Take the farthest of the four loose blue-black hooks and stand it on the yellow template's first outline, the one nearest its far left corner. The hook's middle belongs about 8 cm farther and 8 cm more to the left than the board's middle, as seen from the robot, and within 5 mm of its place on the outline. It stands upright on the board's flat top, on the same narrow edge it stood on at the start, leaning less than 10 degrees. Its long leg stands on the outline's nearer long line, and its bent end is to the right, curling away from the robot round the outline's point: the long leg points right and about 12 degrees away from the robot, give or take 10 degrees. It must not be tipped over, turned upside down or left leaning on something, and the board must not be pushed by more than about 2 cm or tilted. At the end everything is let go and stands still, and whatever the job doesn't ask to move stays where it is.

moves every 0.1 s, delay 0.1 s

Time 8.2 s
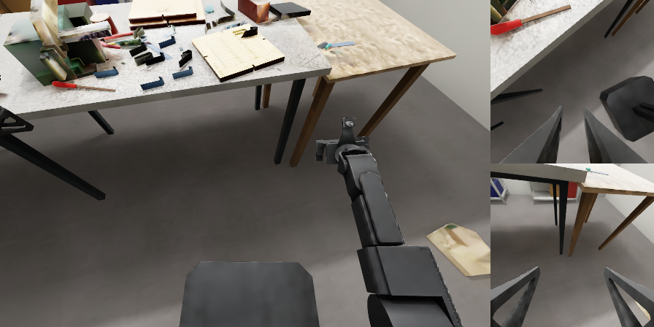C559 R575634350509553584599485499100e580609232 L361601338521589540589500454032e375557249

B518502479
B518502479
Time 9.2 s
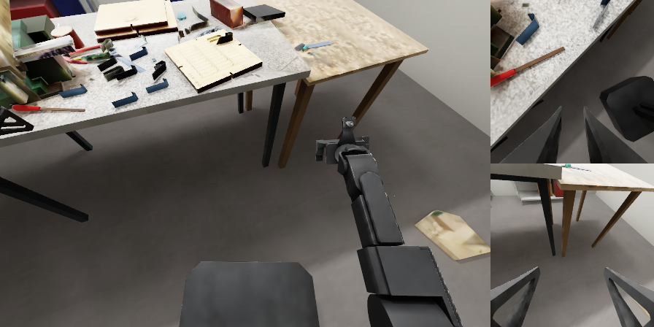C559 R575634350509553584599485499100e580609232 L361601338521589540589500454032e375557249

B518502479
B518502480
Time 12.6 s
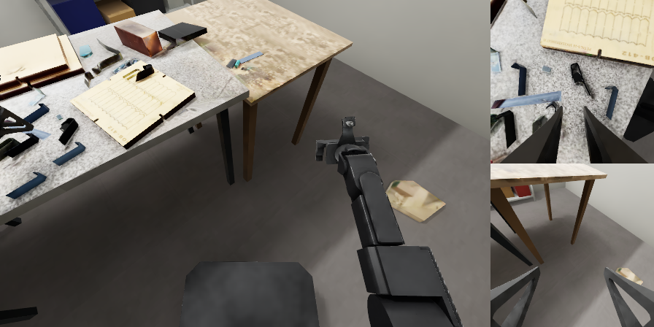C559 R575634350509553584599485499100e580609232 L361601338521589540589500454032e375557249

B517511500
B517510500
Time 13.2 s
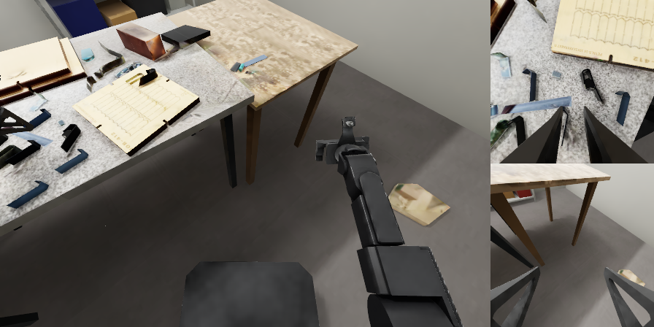C559 R575634350509553584599485499100e580609232 L361601338521589540589500454032e375557249

B517511500
B517511500
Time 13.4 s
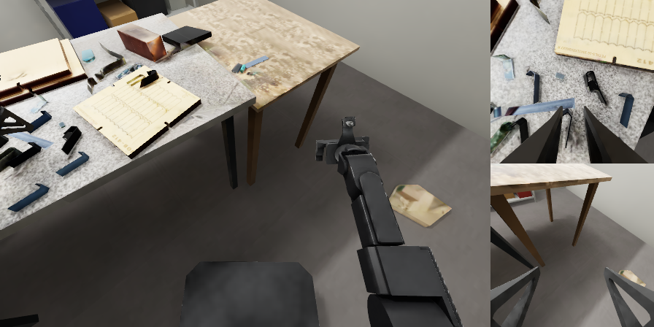C559 R575634350509553584599485499100e580609232 L361601338521589540589500454032e375557249

B518511500
B518510500
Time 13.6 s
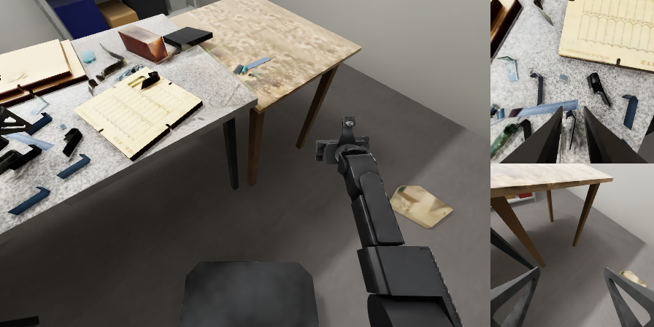C559 R575634350509553584599485499100e580609232 L361601338521589540589500454032e375557249

B518510500
B517510500
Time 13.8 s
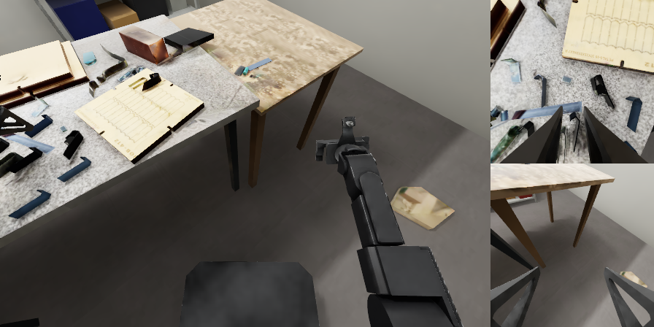C559 R575634350509553584599485499100e580609232 L361601338521589540589500454032e375557249

B517511500
B517511500
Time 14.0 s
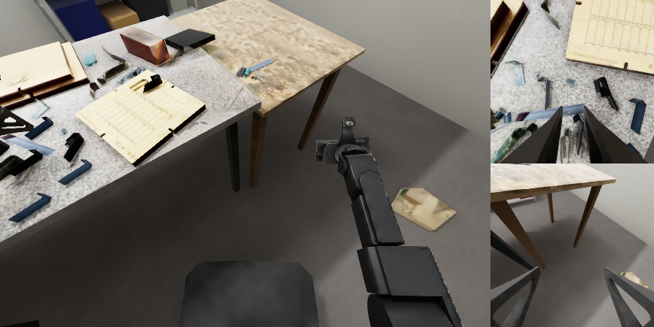C559 R575634350509553584599485499100e580609232 L361601338521589540589500454032e375557249

B517511500
B517511500
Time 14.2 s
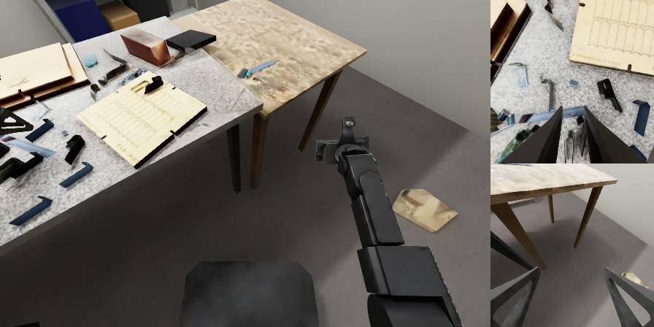C559 R575634350509553584599485499100e580609232 L361601338521589540589500454032e375557249

B517510500
B517510500
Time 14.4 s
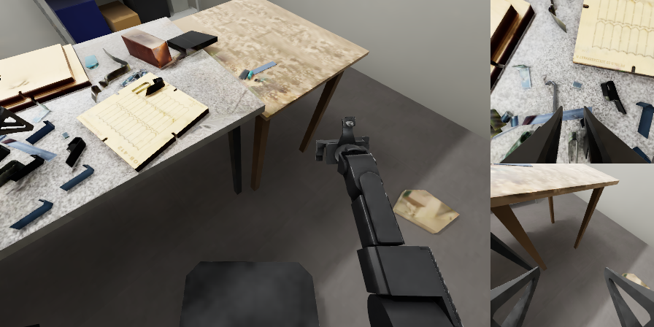C559 R575634350509553584599485499100e580609232 L361601338521589540589500454032e375557249

B517510500
B517511500
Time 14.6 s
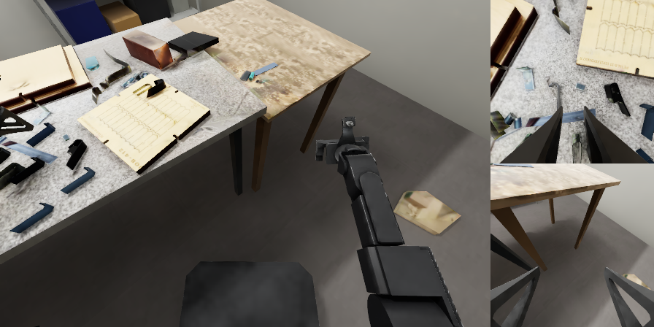C559 R575634350509553584599485499100e580609232 L361601338521589540589500454032e375557249

B517511500
B517511500
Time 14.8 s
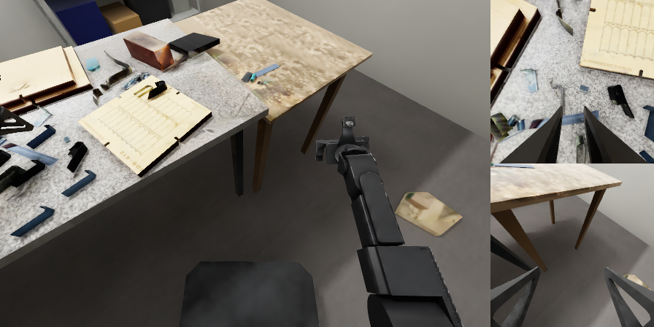C559 R575634350509553584599485499100e580609232 L361601338521589540589500454032e375557249

B517511500
B517510500
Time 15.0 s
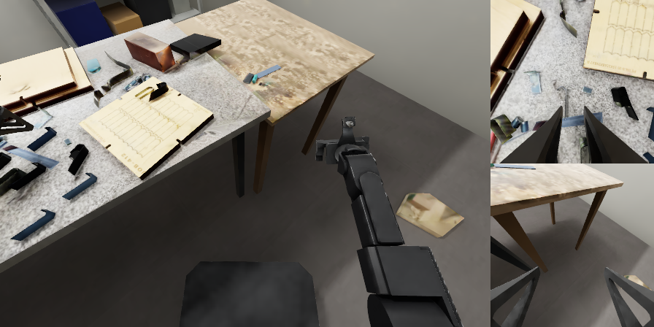C559 R575634350509553584599485499100e580609232 L361601338521589540589500454032e375557249

B518510500
B518510500
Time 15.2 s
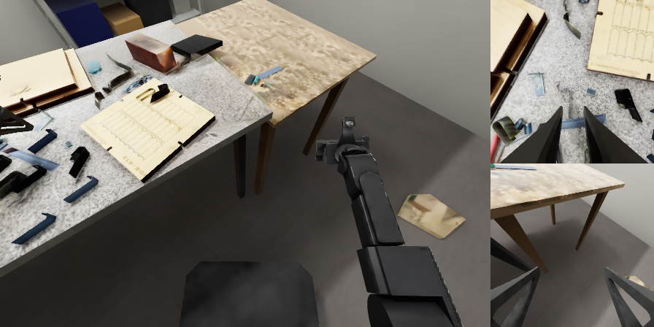C559 R575634350509553584599485499100e580609232 L361601338521589540589500454032e375557249

B518511500
B513508500
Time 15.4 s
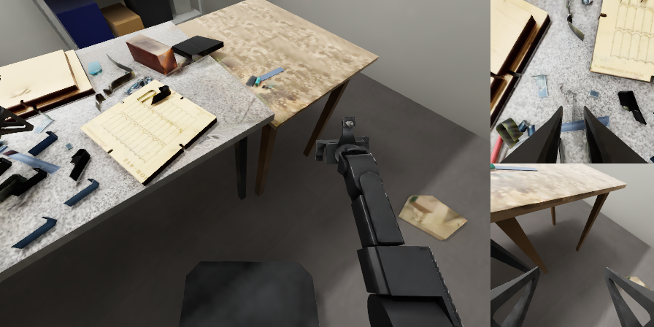C559 R575634350509553584599485499100e580609232 L361601338521589540589500454032e375557249

B509505500
B505502500
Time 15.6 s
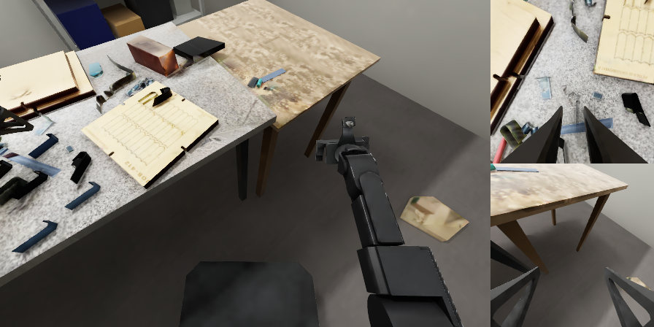C559 R575634350509553584599485499100e580609232 L361601338521589540589500454032e375557249

hold
hold
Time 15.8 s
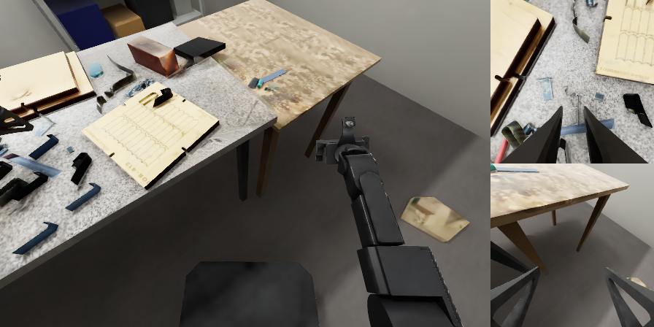C559 R575634350509553584599485499100e580609232 L361601338521589540589500454032e375557249

hold
L500505496
L501510491500501500500
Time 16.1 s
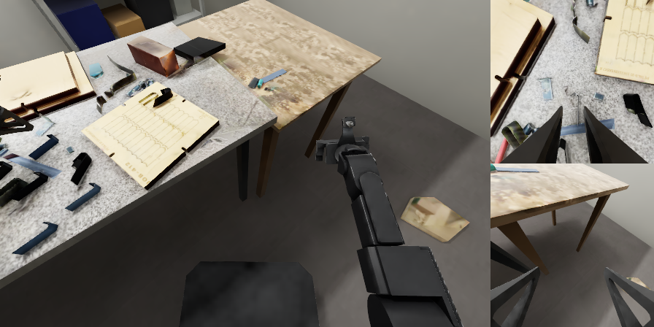C559 R575634350509553584599485499100e580609232 L361601338522589541589500454032e375558248

L501519485499502500500
L500522483498502500500
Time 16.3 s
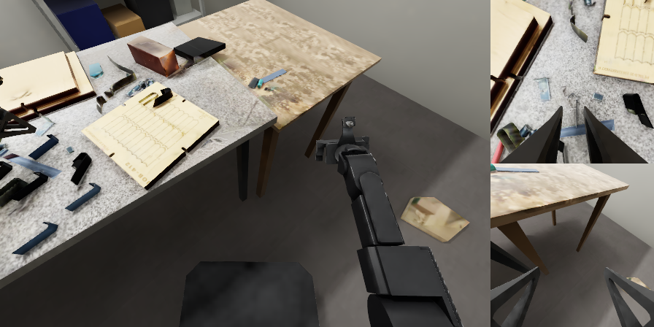C559 R575634350509553584599485499100e580609232 L362602337522588541588499453032e375558248

L499514488
L498513493
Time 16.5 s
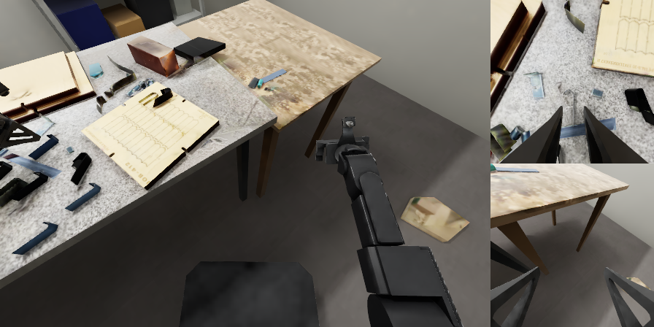C559 R575634350509553584599485499100e580609232 L362608334523589539587499451032e375559246

L498513497
L499514497
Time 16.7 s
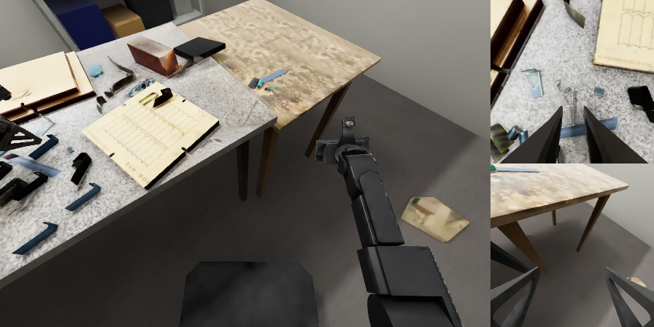C559 R575634350509553584599485499100e580609232 L362609333523589540587500451032e375560245

L500514497
L502514497
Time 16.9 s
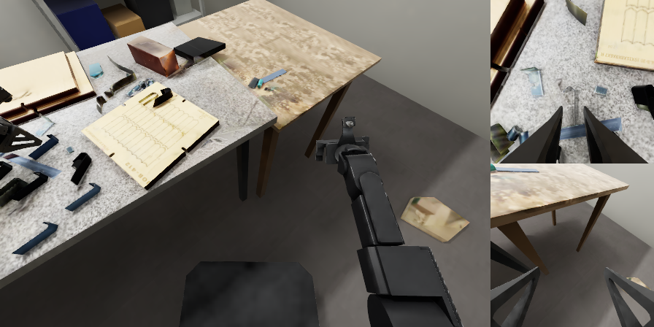C559 R575634350509553584599485499100e580609232 L361610333522589540587501451032e375560245

L503512498
L502512497
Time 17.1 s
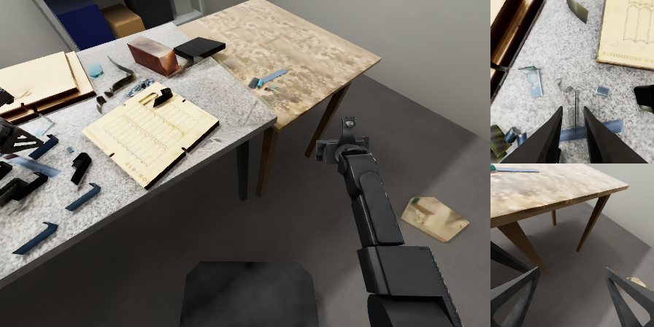C559 R575634350509553584599485499100e580609232 L361611333522589540587500451032e376560245

L502513497
L503515498
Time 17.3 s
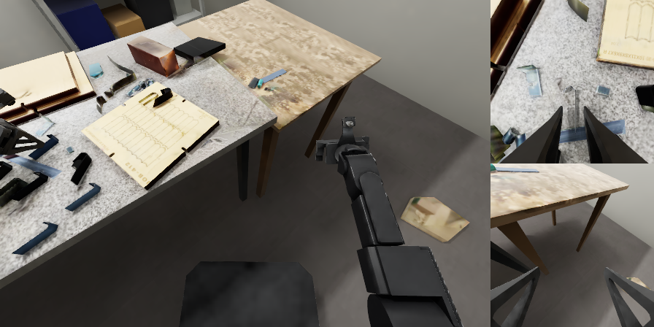C559 R575634350509553584599485499100e580609232 L361612333522589540587501451032e376560245

L503514498
L503510498
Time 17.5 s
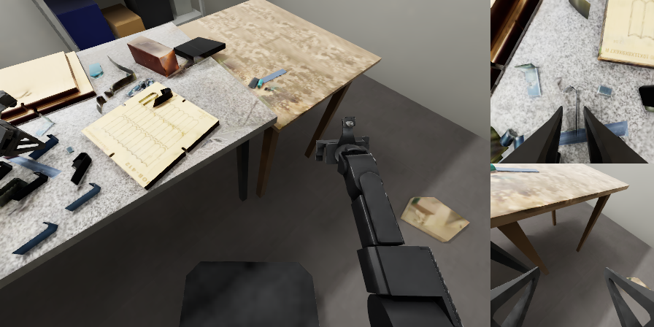C559 R575634350509553584599485499100e580609232 L361614333522589541587501452032e376560245

L503506498
L503505499
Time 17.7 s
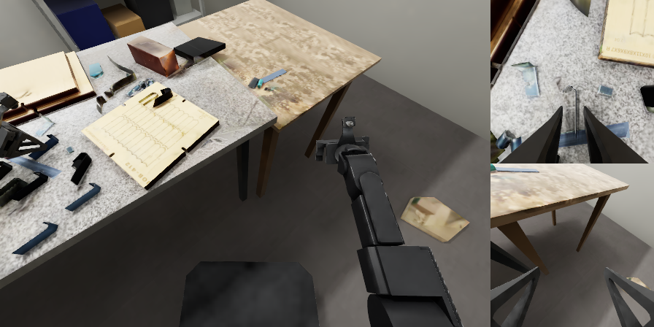C559 R575634350509553584599485499100e580609232 L361615333522589540588500452032e376561245

L503505499
L503505499
L503505499
L503505499
L503505499
L503505499
L503505499
L503505499
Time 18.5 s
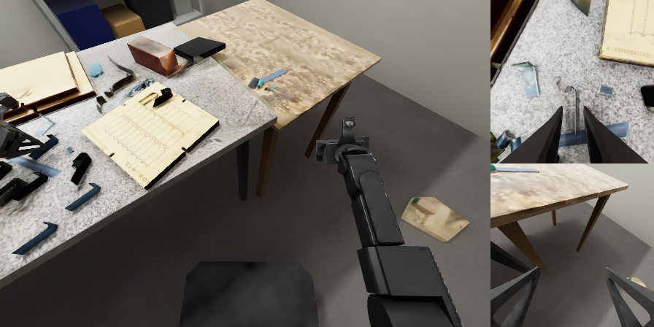C559 R575634350509553584599485499100e580609232 L361615332522589540588500452032e376561246

L502504499
L501503499
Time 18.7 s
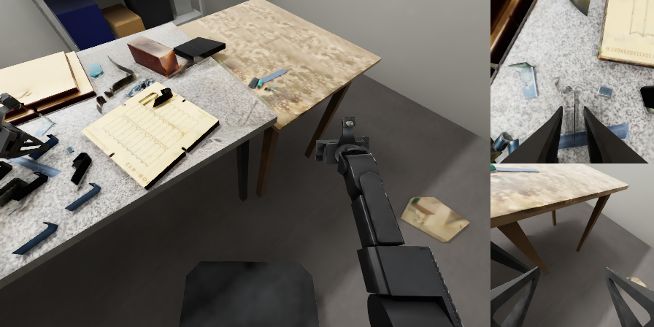C559 R575634350509553584599485499100e580609232 L361615333523589540588500452032e376561246

L500502499
hold
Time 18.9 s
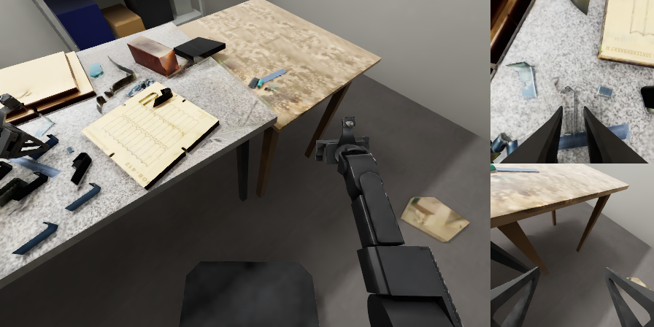C559 R575634350509553584599485499100e580609232 L361616332523589540588499452032e376561246

hold
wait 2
L500500499500501500469
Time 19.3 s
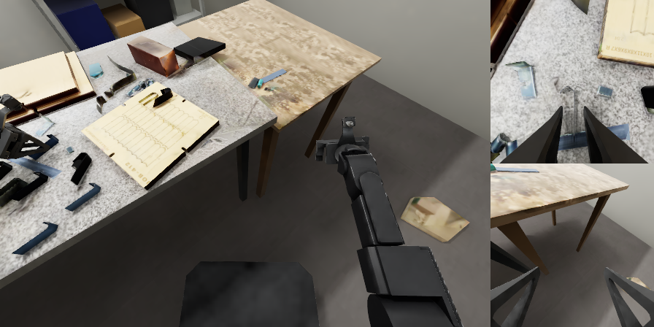C559 R575634350509553584599485499100e580609232 L361616332523589540588499452032e376561246

L500500500500501500469
L499500500500500500483
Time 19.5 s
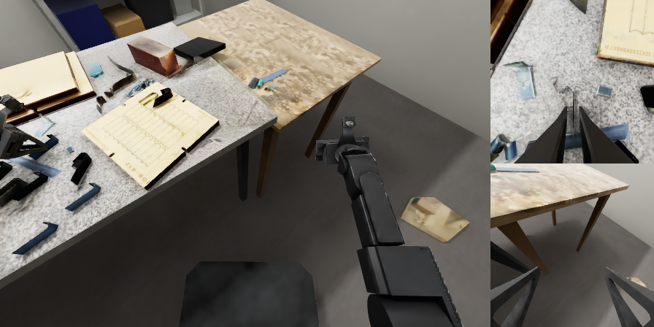C559 R575634350509553584599485499100e580609232 L362616332523589540587499451010e376561246

L499498501
L499498501
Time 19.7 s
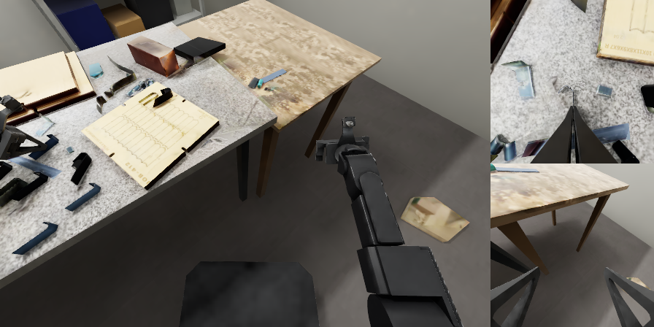C559 R575634350509553584599485499100e580609232 L362616332523589539587499451002e376561246

L499498501
L499486501
L499474501
L508463507502501501500
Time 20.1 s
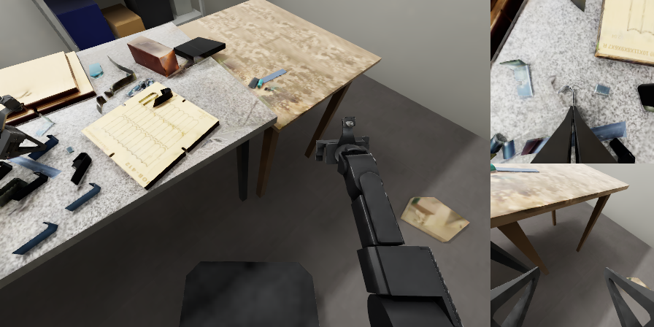C559 R575634350509553584599485499100e580609232 L363615332525589537587497451002e376561246

L515456511503502502500
L523467514503504503500
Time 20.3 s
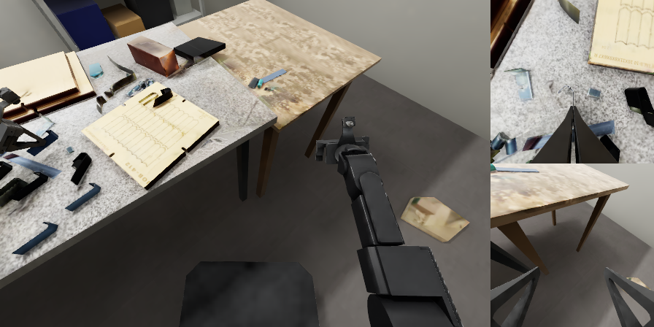C559 R575634350509553584599485499100e580609232 L366610333526589537587495451002e376561245

L528481516503505503500
L529491515502504501500
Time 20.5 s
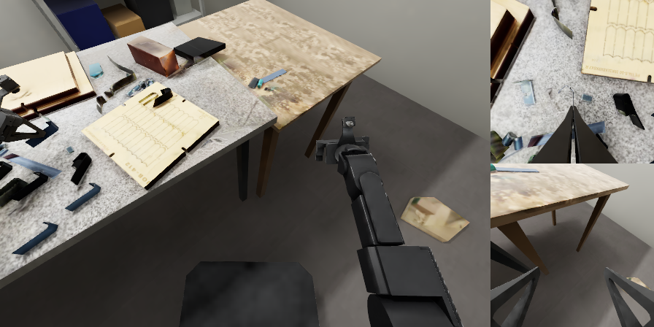C559 R575634350509553584599485499100e580609232 L369605335524590537586498449001e377562245

L537495517502505500500e503502507
L539495518502505500500e502499509
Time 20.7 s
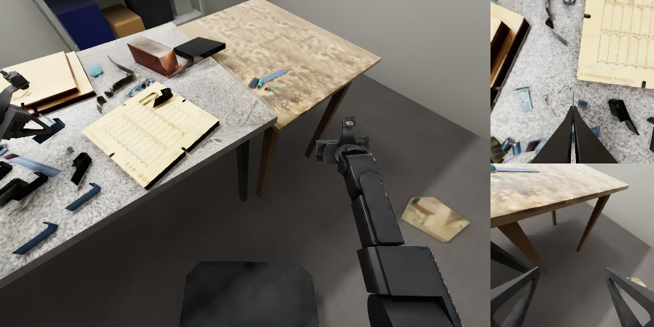C559 R575634350509553584599485499100e580609232 L375605337524590537585498448002e377563246

L533492515502506501500
L533489518503505500500
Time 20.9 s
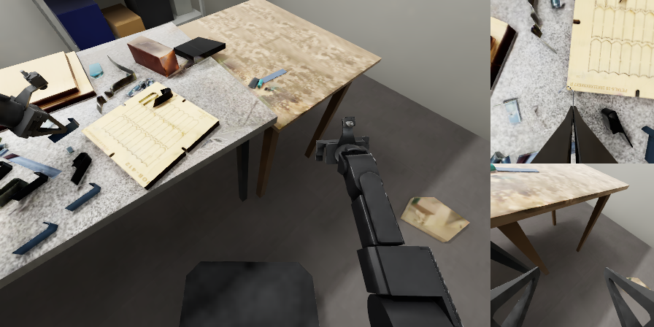C559 R575634350509553584599485499100e580609232 L380606339525590535584498446002e378563247

L537490520503505499499
L537492518503505499499e504500514
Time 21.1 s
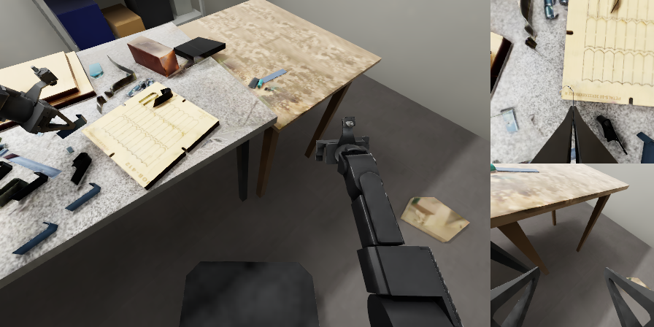C559 R575634350509553584599485499100e580609232 L387606342526590535582498443002e379564250

L532493517503504500499e502497512
L524494512502504501499
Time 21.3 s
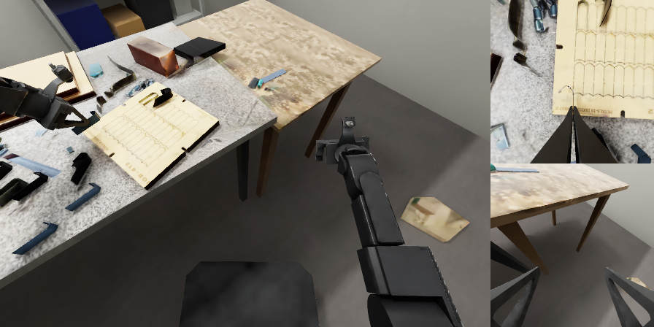C559 R575634350509553584599485499100e580609232 L394606345528590535581498441002e381565252

L520493512502503501499
L520496511502503500499
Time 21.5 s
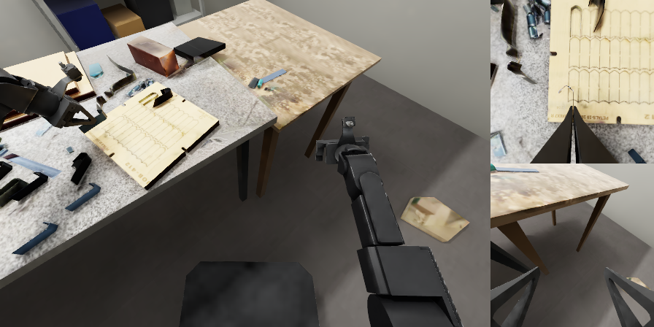C559 R575634350509553584599485499100e580609232 L397606346528590534580498440002e381565253

L518495510502503500499
L509493507e497492505
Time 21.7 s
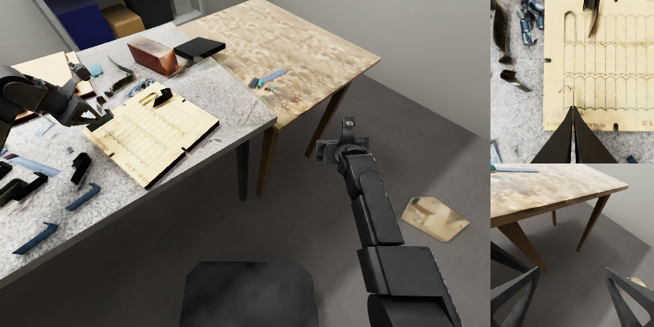C559 R575634350509553584599485499100e580609232 L402607348528590534579498439002e382566255

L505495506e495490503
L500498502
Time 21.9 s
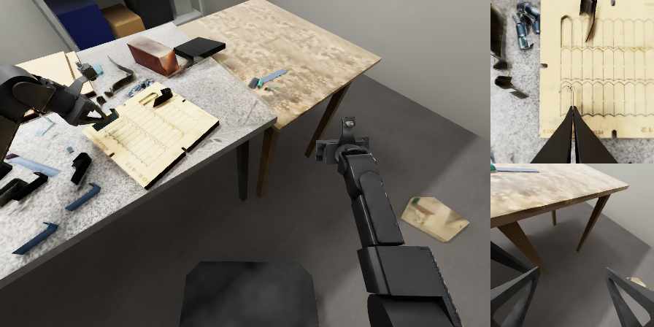C559 R575634350509553584599485499100e580609232 L404608349529589534579498438002e383566256

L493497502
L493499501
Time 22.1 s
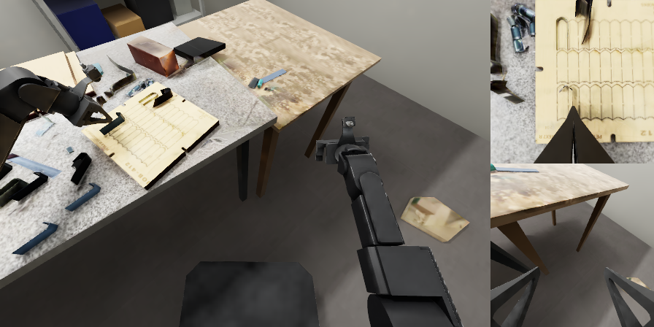C559 R575634350509553584599485499100e580609232 L406609349530589534578498437000e383566257

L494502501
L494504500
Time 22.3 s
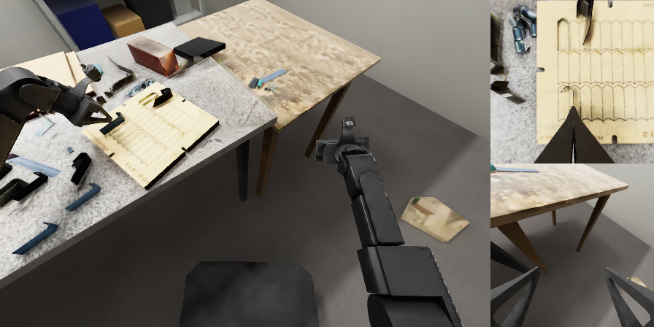C559 R575634350509553584599485499100e580609232 L406609350530589535578499437000e383566257

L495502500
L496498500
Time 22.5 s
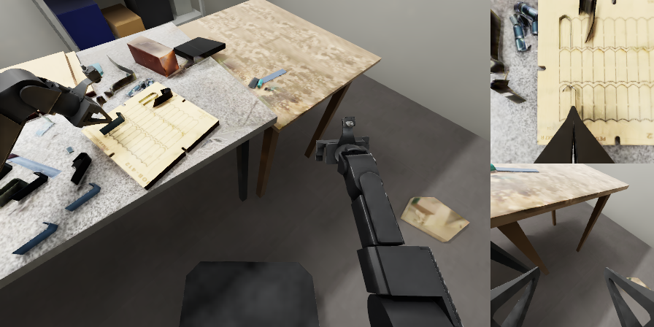C559 R575634350509553584599485499100e580609232 L405610350529589535578499438000e383566257

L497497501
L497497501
